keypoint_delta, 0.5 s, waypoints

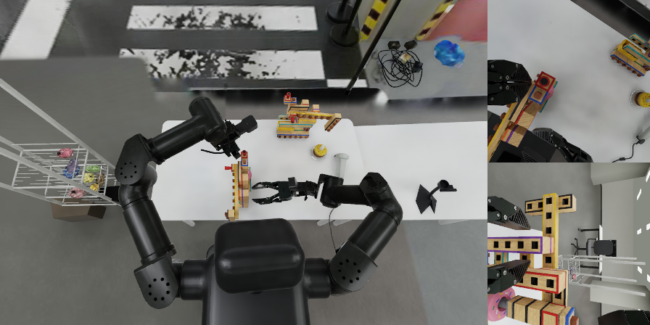R 39 1106 280, -97 26 -2, -3 0 100, 50. L -35 978 423, 22 97 11, 49 -1 -87, 0. Camera 1337, -1 93 37, 100 1 0

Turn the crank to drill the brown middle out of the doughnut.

R499498500501502500501502500 L497508500499500502499500501
